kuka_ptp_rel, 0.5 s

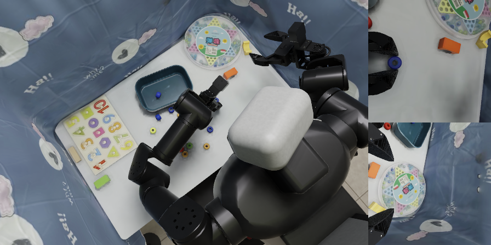R joints 19 -7 -29 -154 19 69 59, 378 -352 247, 80 17 -57, 24 -97 4, 92. L joints -42 14 -72 -100 25 68 -19, 331 -149 35, 5 -51 -86, -99 -13 1, 27. Camera 117 188 1157, 19 -14 -97, -60 -80 0

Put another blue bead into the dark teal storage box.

L: PTP_REL {A1 -13.54, A2 6.29, A3 0.53, A4 9.24, A5 0.24, A6 -8.59, A7 -16.06}
L: GRIP(9.4)
